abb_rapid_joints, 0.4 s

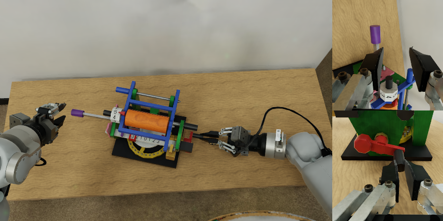R joints -37 53 -6 65 29 22 -57, 459 -91 261, 27 93 -26, 96 -27 2, 14. L joints 55 -46 -35 -119 -137 -2 -65, 498 299 425, 68 -18 -72, 69 -18 70, 36. Camera 129 45 1214, 41 -3 -91, -6 -100 0
T_ROB_R: MoveAbsJ [-36.6,52.9,-6.2,65.1,29.4,21.8,-57.3], vmax, fine, tool0;
T_ROB_R: g_MoveTo 14.4;
T_ROB_L: MoveAbsJ [55.3,-46.5,-35.4,-118.9,-136.9,-2.2,-64.6], vmax, fine, tool0;
T_ROB_L: g_MoveTo 36.1;

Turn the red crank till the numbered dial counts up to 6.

T_ROB_R: MoveAbsJ [-38.4,53.5,-6.8,64.4,28.3,24.0,-56.4], vmax, fine, tool0;
T_ROB_R: g_MoveTo 0.0;
